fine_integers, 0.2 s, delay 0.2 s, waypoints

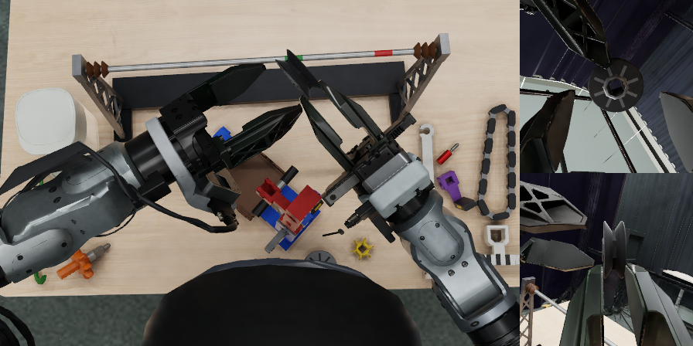R 269 -29 326, 68 67 32, 64 -74 20, 14. L 271 13 339, 54 -84 -1, 71 47 -53, 63. Camera 109 20 821, 18 0 -98, 2 -100 0
26895,-2906,32640,-14154,-7691,-21532,1367,27060,1324,33859,3724,16818,-11922,6311

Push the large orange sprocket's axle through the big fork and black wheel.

26932,-2966,32662,-14195,-7612,-21584,0,26163,2374,34053,3621,16750,-12128,6464
